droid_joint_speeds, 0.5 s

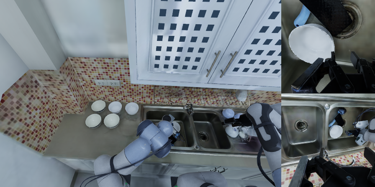R joints 7 -34 -46 -130 0 105 -37, 339 -500 567, 24 33 -91, -8 94 32, 88. L joints -56 53 14 -104 -37 174 -16, 543 -173 115, 29 -15 -95, -2 99 -16, 40. Camera -105 68 1345, 67 3 -74, 5 -100 0

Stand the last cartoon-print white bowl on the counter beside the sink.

[0.00, 0.00, 0.00, 0.00, 0.00, 0.00, 0.00, 0.00, -0.01, 0.00, 0.00, -0.01, -0.01, 0.01, 0.01, 0.55]
